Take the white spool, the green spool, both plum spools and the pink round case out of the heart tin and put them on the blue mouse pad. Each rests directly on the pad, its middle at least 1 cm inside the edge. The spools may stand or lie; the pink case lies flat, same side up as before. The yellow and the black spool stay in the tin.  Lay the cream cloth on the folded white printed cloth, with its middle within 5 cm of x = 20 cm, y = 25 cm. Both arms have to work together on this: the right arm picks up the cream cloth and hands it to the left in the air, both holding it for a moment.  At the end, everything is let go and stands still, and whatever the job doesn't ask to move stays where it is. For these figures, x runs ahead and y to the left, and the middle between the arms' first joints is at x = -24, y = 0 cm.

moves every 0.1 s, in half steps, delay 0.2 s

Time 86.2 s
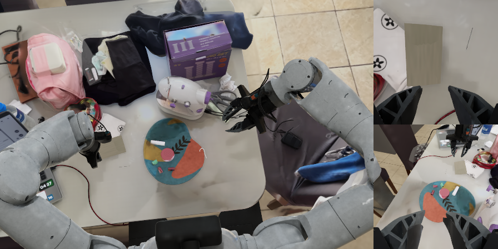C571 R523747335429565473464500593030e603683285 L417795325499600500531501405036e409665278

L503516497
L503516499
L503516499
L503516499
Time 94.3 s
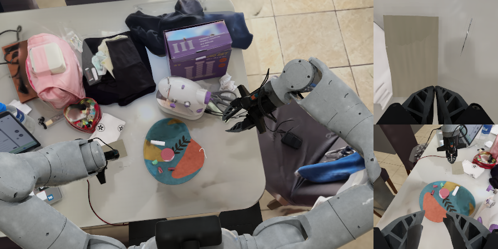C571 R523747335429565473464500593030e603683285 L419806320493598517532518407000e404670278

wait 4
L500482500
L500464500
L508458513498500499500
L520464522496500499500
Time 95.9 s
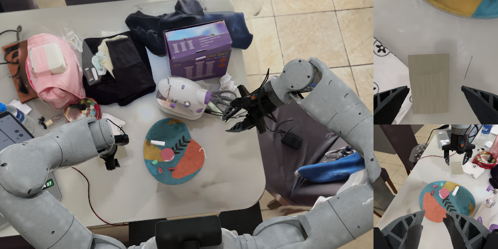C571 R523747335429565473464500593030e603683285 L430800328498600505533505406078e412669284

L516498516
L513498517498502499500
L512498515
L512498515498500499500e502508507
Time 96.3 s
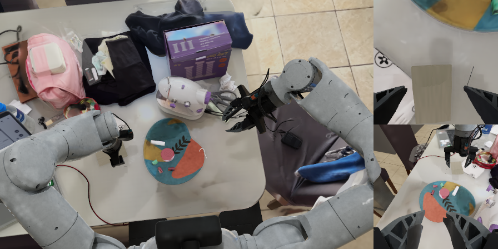C571 R523747335429565473464500593030e603683285 L433800330499600502533502406078e414670286

L512498513
L512498515499500497500
L507498509
L504498508
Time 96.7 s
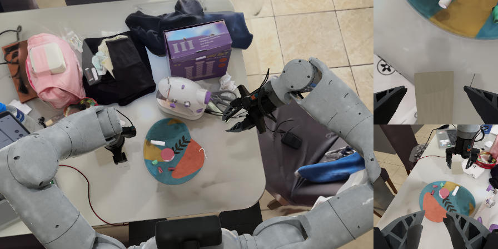C571 R523747335429565473464500593030e603683285 L435800332499600500533500406078e415671288

L502498505
L501498504
L501498504
L501498503
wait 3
L502502501500508500496
L504506499500512500500
L503508497500514500500
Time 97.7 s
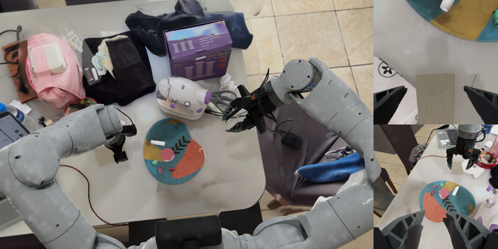C571 R523747335429565473464500593030e603683285 L436800333500600500531500405077e415672288

L502510494500514500500
L500514494497508501500
L498516493
L497516497
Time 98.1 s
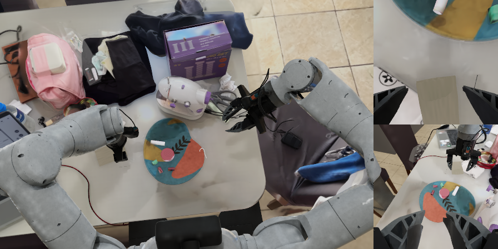C571 R523747335429565473464500593030e603683285 L437801333500600501522501403075e416672289

L498516499
L498512499
L498512499
L498512499
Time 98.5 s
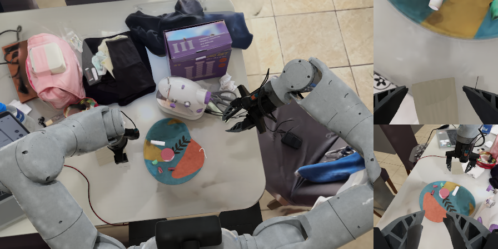C571 R523747335429565473464500593030e603683285 L437804332500600500522500403075e416674291

L498512499
L500510500
L500510500
L500510500
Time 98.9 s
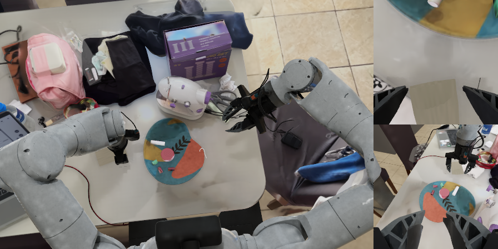C571 R523747335429565473464500593030e603683285 L436806332499600500522500403075e416675292

L500506500500500500460
L499502502500500500460
L499502502500500500460
L498502499500500500460
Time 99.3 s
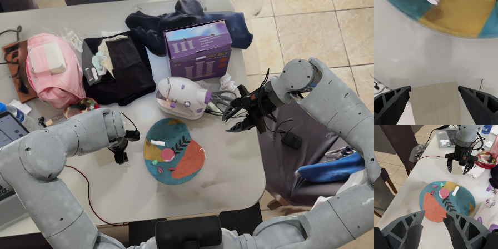C571 R523747335429565473464500593030e603683285 L436807332499600500522500403039e417676292

L499502497500500500469
L500500500500500500486
hold
hold
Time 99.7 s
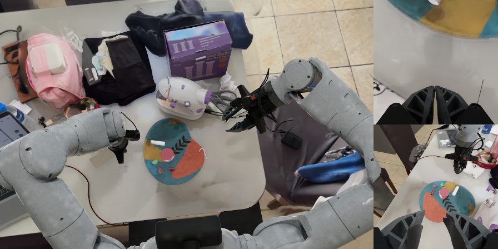C571 R523747335429565473464500593030e603683285 L436807332499600500522500403000e417676292

hold
hold
hold
hold
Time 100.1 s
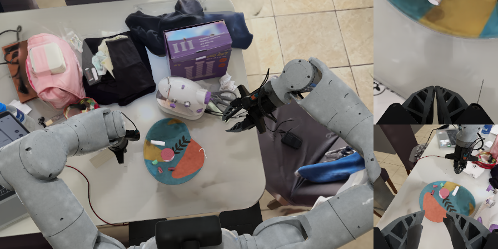C571 R523747335429565473464500593030e603683285 L436807332499600500522500403000e417676292

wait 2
L502498501500496500540
L506498502500494500540
L509496503502494501540
L509496503502494501521
L510496501500494500507
L509496503500494500500
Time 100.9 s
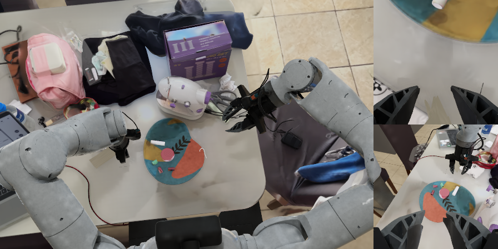C571 R523747335429565473464500593030e603683285 L438807333499600500526500404049e417676292

L509496503500494500500
L509496505500494500500
L505496504
hold
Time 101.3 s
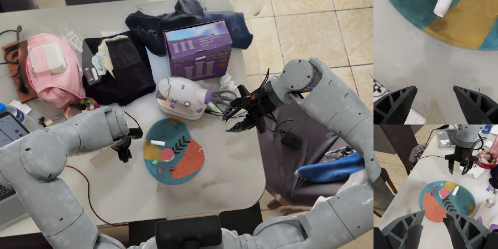C571 R523747335429565473464500593030e603683285 L440806333500600500530500405050e417676292

hold
hold
L499494502496492499500
L500488506492486497500
L497482514487478493500
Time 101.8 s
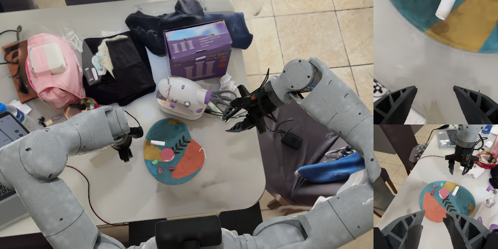C571 R523747335429565473464500593030e603683285 L440805333500600498532498405050e417676293

L496478518484474492500
L493476521482472492500
L493474519482470490500
L493480514484472490500
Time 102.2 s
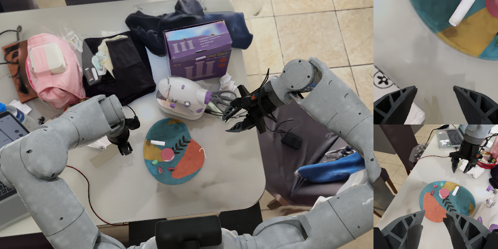C571 R523747335429565473464500593030e603683285 L439800336508599486550483415050e417678293

L490486509486474491500
L473492493494486494500
L457494479
L452496466
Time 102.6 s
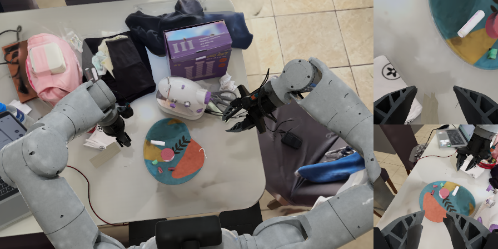C571 R523747335429565473464500593030e603683285 L437797337516597480560475424050e415679293

L459496467
L474498478
L477500481
L475500481
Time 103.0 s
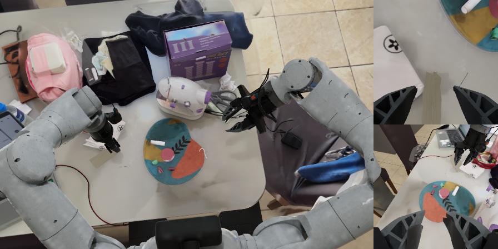C571 R523747335429565473464500593030e603683285 L429797331516597480560475424050e410677289

L474500478
L480500485
L484500486
L485500488
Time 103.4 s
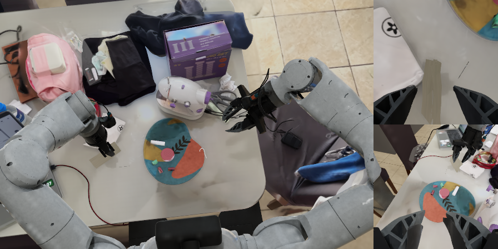C571 R523747335429565473464500593030e603683285 L425797328516597480560475424050e408676286

L487500489
L487500489
L487500489
L488500492
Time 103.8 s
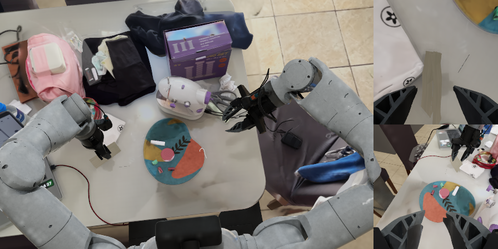C571 R523747335429565473464500593030e603683285 L423797326516597480560475424050e407676285

L493500495500498500460
L499500497498498499460
L499500497498500499464
L499500497500500500483e492504497
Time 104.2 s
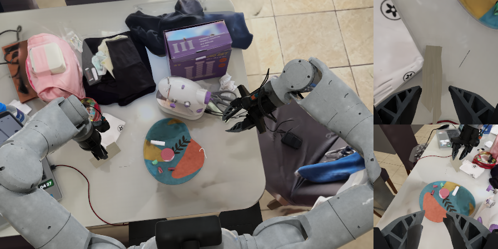C571 R523747335429565473464500593030e603683285 L422797325516597480560475424018e406675284

L499502497499500502492e493504495
L500500500500500500492
L500500500500500500492
hold
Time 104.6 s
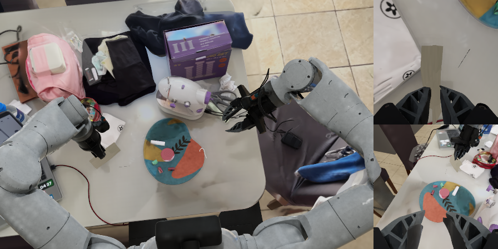C571 R523747335429565473464500593030e603683285 L421797325516597480560475424009e405676284

hold
hold
hold
hold
hold
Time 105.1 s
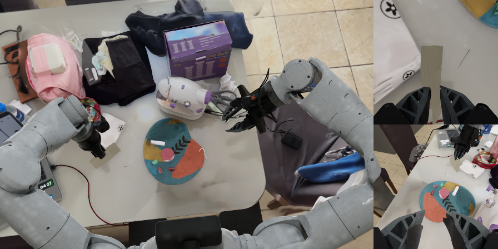C571 R523747335429565473464500593030e603683285 L421797325516597480560475425009e405675283

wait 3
L501484504503496503492
L499468508508492507492
L499462521512486508492
L499464527513480511492
L498476542511474510492
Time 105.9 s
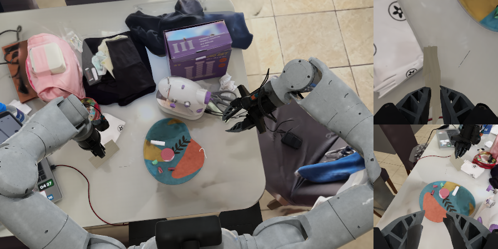C571 R523747335429565473464500593030e603683285 L421792327513598485566480427009e405673281

L502484554510472508492
L497492556509472510492
L500496549507476509492
L500498536506484506492
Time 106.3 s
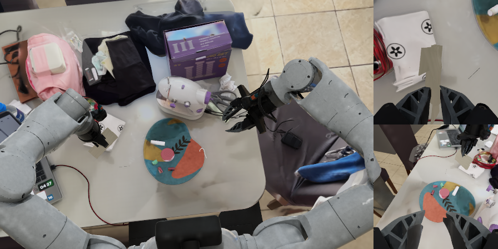C571 R523747335429565473464500593030e603683285 L420789336507600494581491442009e406672281

L500498530504488506492e533490522
L500498525502488505492e539488522
L492498523502490507492
L492500516502490505492
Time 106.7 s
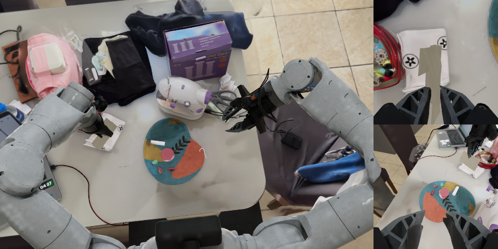C571 R523747335429565473464500593030e603683285 L421788343504600498587495450009e409671284

L497500514502492505492
L499500515501492504492e529494514
L500498517501492503492e534492518
L495500515502492505492
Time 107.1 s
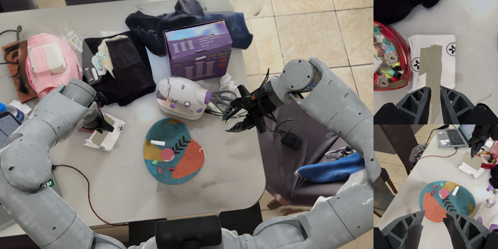C571 R523747335429565473464500593030e603683285 L421788345501600499590498456009e413671286

L493500508
L497500503
hold
hold
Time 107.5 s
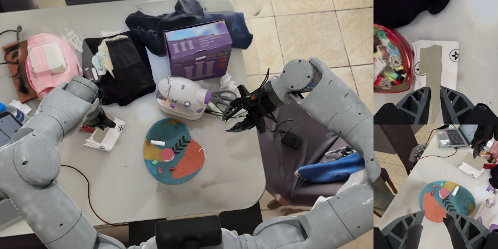C571 R523747335429565473464500593030e603683285 L420788348500600500591500459009e417670288

hold
L498502499502500507492
L501502498505500515492
L508504496511502523492
L510502497514502528492
L513504494512502532492
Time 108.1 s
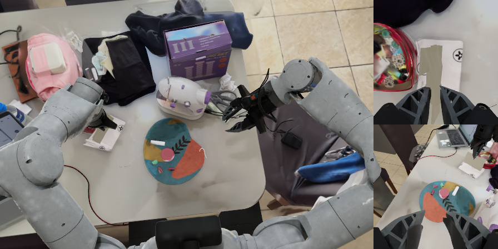C571 R523747335429565473464500593030e603683285 L420789347486599506591515460009e422668289

L511504498514502532492e567484515
L514504496514502532492
L510504495514502532492
L510504495514502532492
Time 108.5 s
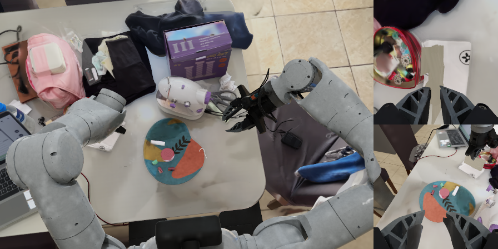C571 R523747335429565473464500593030e603683285 L421790347466593515585537463009e433666291

L511506493513502530492
L517510493510502525492
L522516491506502519492
L527520488505502515492
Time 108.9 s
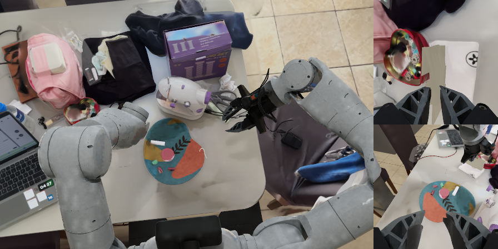C571 R523747335429565473464500593030e603683285 L423790347447581524575558468009e445667295

L527520488506502513492e515528518
L520516490503502510492e497524516
L515520493
L510518497
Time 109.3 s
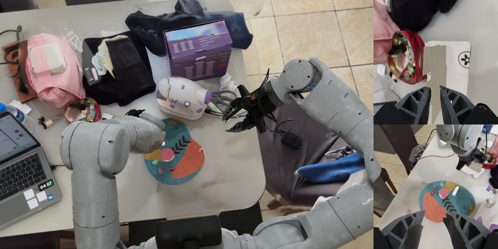C571 R523747335429565473464500593030e603683285 L427793345439575527568567469009e451672298

L506516500502500501492
L504514499e483520511
L502516501e475520512
L502518501
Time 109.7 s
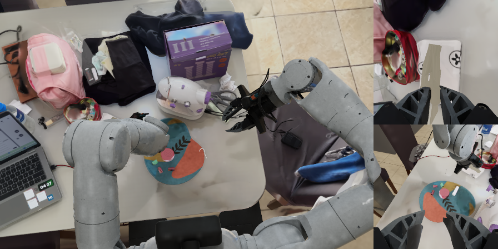C571 R523747335429565473464500593030e603683285 L428796344438574528567568469009e450675300

L502514501
L502506501
Le490506503
Le489504502
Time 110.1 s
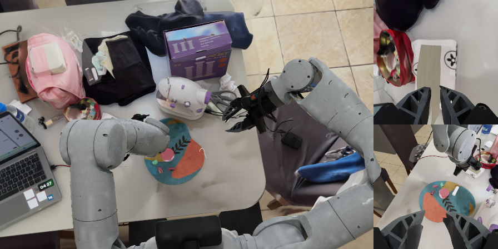C571 R523747335429565473464500593030e603683285 L428799344439574527568567469009e447678302

hold
hold
hold
hold
